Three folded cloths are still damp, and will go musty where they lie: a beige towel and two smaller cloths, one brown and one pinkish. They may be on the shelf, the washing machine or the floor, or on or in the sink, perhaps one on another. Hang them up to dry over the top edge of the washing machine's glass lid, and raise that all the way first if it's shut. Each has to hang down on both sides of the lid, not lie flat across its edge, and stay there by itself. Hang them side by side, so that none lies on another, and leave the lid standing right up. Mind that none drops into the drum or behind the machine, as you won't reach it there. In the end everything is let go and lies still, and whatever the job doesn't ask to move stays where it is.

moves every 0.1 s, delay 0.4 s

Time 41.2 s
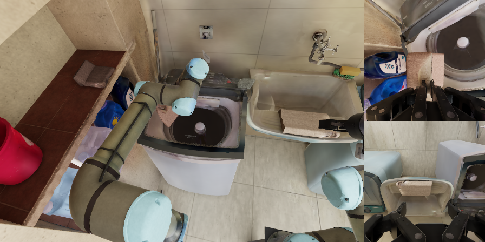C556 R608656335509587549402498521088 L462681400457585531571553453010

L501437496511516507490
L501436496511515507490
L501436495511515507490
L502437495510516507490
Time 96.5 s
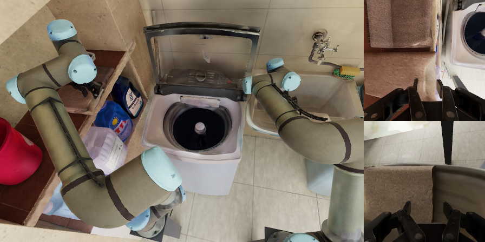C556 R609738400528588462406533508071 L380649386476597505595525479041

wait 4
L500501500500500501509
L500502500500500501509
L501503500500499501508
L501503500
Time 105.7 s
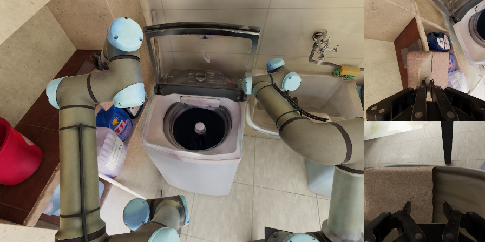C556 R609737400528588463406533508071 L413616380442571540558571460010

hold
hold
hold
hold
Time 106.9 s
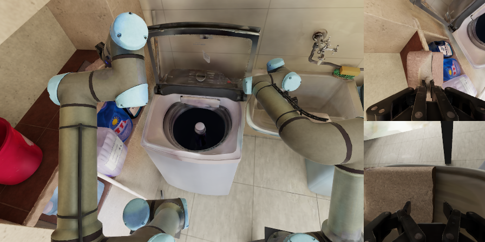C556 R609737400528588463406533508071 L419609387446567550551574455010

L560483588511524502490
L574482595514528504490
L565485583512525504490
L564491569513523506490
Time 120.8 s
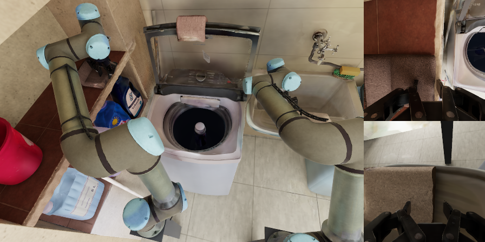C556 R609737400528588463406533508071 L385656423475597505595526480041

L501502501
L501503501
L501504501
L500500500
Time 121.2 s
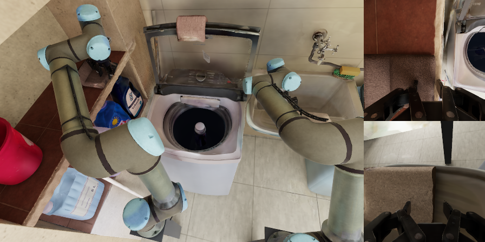C556 R609737400528588463406533508071 L385657423475597505595526480041

L500500500
L500499500
hold
L500500501500500500460
L500501501500500500460
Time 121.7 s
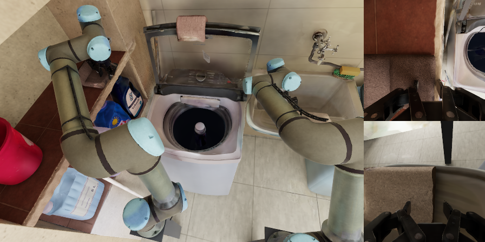C556 R609737400528588463406533508071 L385657423475597505595526480041

L500502501500500500461
L500502501500500500475
L501501500500500500483
L500502500500500500490
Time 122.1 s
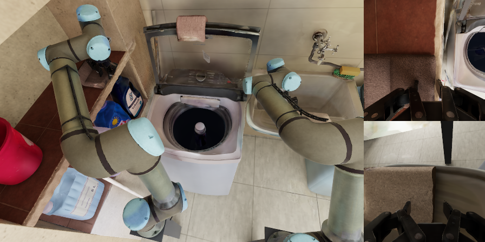C556 R609737400528588463406533508071 L384656423475597505595526480032

L501500499499500500490
L501500499499500500490
hold
hold
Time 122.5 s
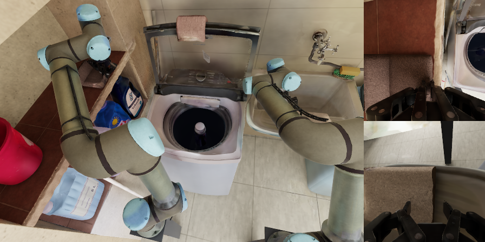C556 R609737400528588463406533508071 L385656423474596506594526480010

hold
hold
hold
hold
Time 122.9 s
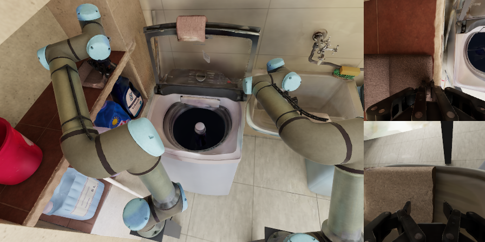C556 R609737400528588463406533508071 L385656423474596505594526480010

hold
hold
L500500500
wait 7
L510486498502500508490
L520473496503500515490
L530461494505500521490
L530459493505500521490
L534457492505507516490
L535455492504514510490
L538453492503518506490
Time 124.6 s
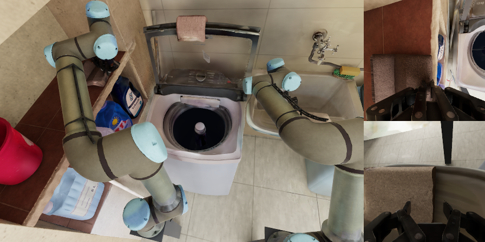C556 R609737400528588463406533508071 L389650422463593507591538481010

L539451492504518505490
L540449492504518505490
L540450492504519505490
L541450492504518506490
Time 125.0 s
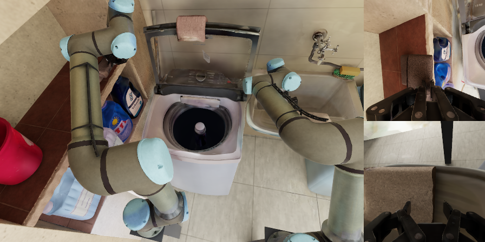C556 R609737400528588463406533508071 L402635419448584517580555474010

L540450491504518506490
L540449491504518506490
L540450491504519505490
L541450491504519505490
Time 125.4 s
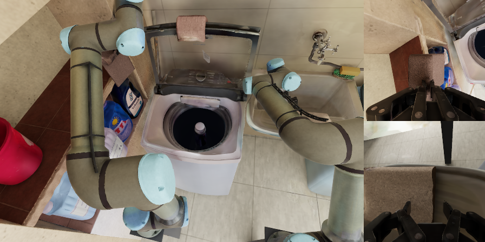C556 R609737400528588463406533508071 L416617417449579533568561459010

L541450491504519505490
L526468495503511503490
L511487498501505501490
hold
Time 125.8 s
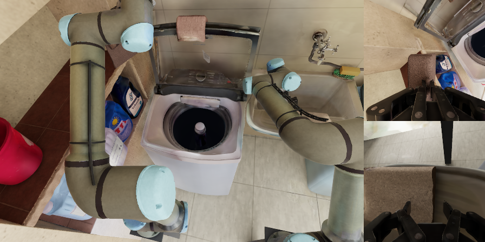C556 R609737400528588463406533508071 L431599414452574548552567448010

hold
hold
hold
hold
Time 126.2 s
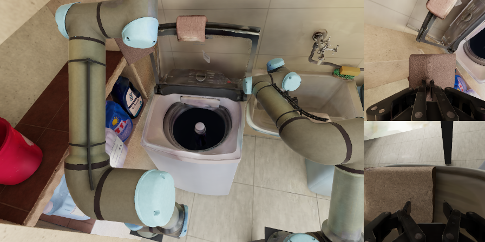C556 R609737400528588463406533508071 L440589413457571556543571444010

hold
hold
L501501505
L505503519502503499490
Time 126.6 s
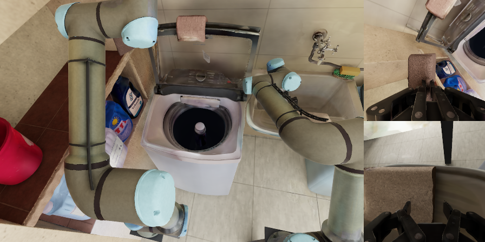C556 R609737400528588463406533508071 L440589413457571556543571443010

L510507539504508497490
L515511559505512495490
L517513575507516495490
L518512586509519495490
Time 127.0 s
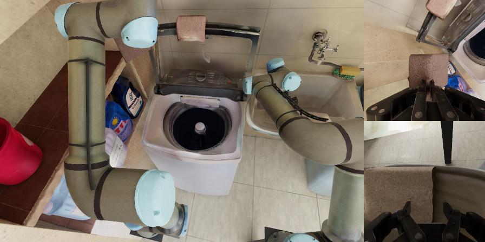C556 R609737400528588463406533508071 L440589413457571557543571444010

L516509591512522497490
L514509593514523499490
L511505590517524502490
L507505583518524504490
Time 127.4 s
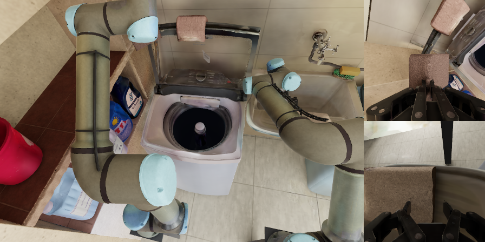C556 R609737400528588463406533508071 L445592435471568568538573443010

L504505573518523506490
L501505561518521507490
L499505549517518508490
L498505536514514508490
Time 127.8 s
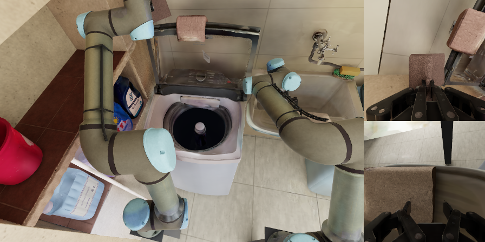C556 R609737400528588463406533508071 L450593468495553585521584449010

L498506526511511507490
L498504515507507505490
L499503507503503502490
L500503502
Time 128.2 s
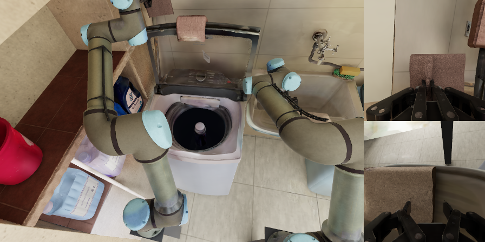C556 R609737400528588463406533508071 L450594490514533594502594467010

L500503501
L500502501
L500502501
L501502501
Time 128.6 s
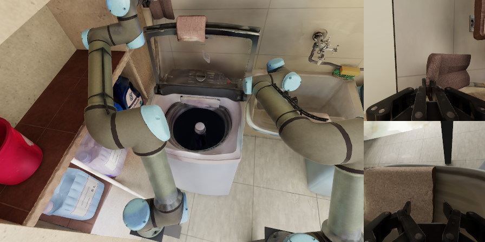C556 R609737400528588463406533508071 L450595495520526595494597475010

hold
hold
L499506498
L497521494498500500490
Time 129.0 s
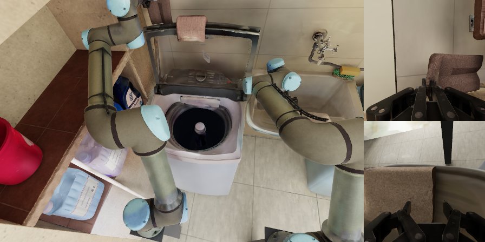C556 R609737400528588463406533508071 L450595495520526595494597475010

L495541486496500501490
L494554477495500501490
L494559472495500502490
L495553472496500501490
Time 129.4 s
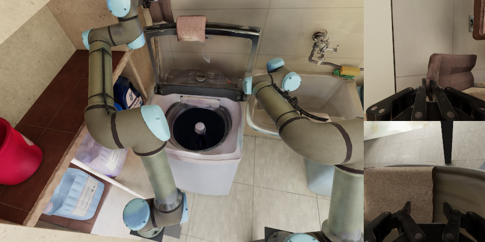C556 R609737400528588463406533508071 L450597495520526594495596474010

L497536480
L499515489
L499502497
L499498499
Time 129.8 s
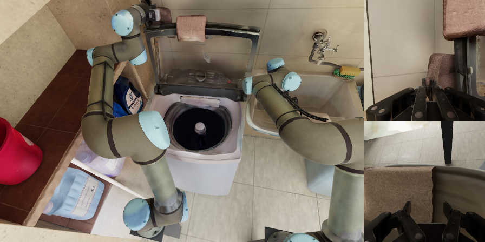C556 R609737400528588463406533508071 L448617487520533593493595468010

hold
hold
hold
hold
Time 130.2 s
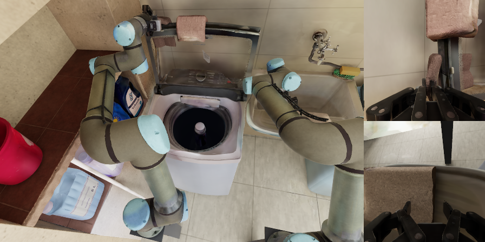C556 R609737400528588463406533508071 L447624483520534592493594467010

hold
hold
hold
hold
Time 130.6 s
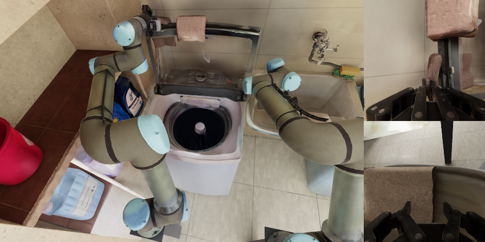C556 R609737400528588463406533508071 L447623483520534592493594467010

L500479500
L500457501
L499450494
L497461486
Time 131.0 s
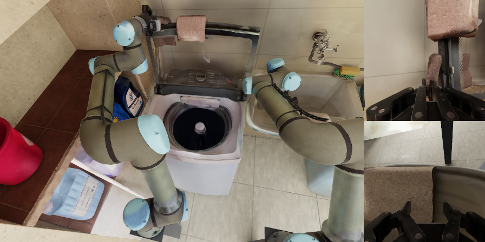C556 R609737400528588463406533508071 L447623483520534592493594467010

L496484483501500500490
L497495484502500500490
L497506486503500500490
L497506486
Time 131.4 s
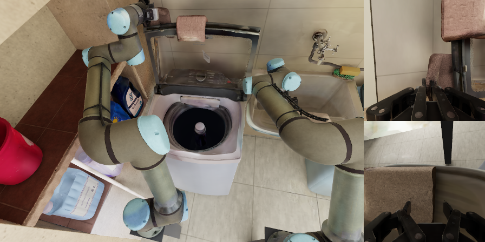C556 R609737400528588463406533508071 L447611482520534592493594467010

L497507486502500500490
L497507486
L497506486502500499490
L497508489502500499490
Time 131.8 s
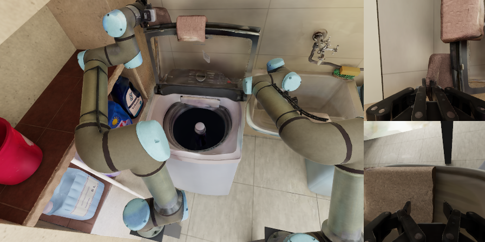C556 R609737400528588463406533508071 L446609476520532593493595469010

L498512491503500499490
L498514493503500500490
L499514492503500499490
L499513492
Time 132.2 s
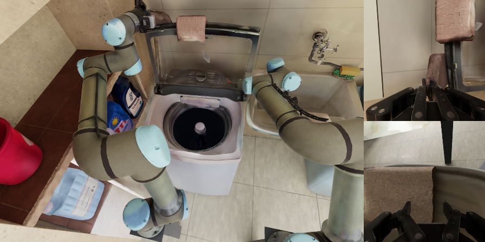C556 R609737400528588463406533508071 L445611471520530593493596471010

L499513492502500499490
L498512493503500500490
L499509496
L499509498
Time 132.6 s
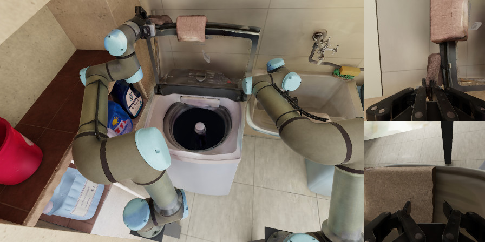C556 R609737400528588463406533508071 L444616468520526594494597475010

L500509500501500499490
L500511501
L500510502502500499490
L500510502
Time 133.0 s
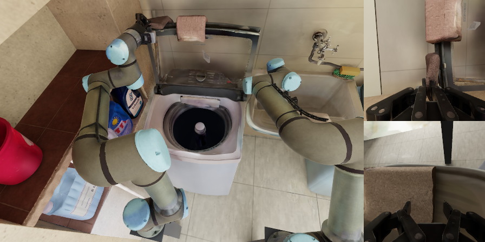C556 R609737400528588463406533508071 L444620466520523595494597477010

L500510502
L500509502
L500508501501500500490
L501507501
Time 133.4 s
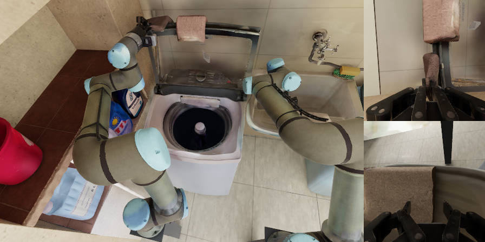C556 R609737400528588463406533508071 L444623466520521596495598479010

L501507501
L500507502
L500506501
L500506501501500499490
